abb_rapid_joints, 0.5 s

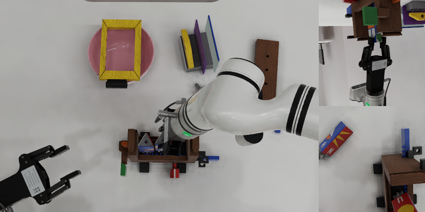R joints 73 94 -149 -73 -95 -59 -22, 326 -4 135, 0 27 -96, -100 4 1, 28. L joints 1 -101 103 36 34 98 142, 260 161 248, 44 -89 12, 89 45 8, 39. Camera 165 5 950, 27 0 -96, 0 -100 0
T_ROB_R: MoveAbsJ [73.3,93.9,-148.6,-72.9,-94.6,-59.0,-21.6], vmax, fine, tool0;
T_ROB_R: g_MoveTo 27.9;
T_ROB_L: MoveAbsJ [1.1,-101.2,102.7,36.0,34.3,98.3,141.7], vmax, fine, tool0;
T_ROB_L: g_MoveTo 38.6;

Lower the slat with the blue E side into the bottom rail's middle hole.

T_ROB_R: MoveAbsJ [72.3,93.8,-149.0,-73.6,-95.7,-57.7,-21.4], vmax, fine, tool0;
T_ROB_R: g_MoveTo 0.0;
T_ROB_L: g_MoveTo 39.7;
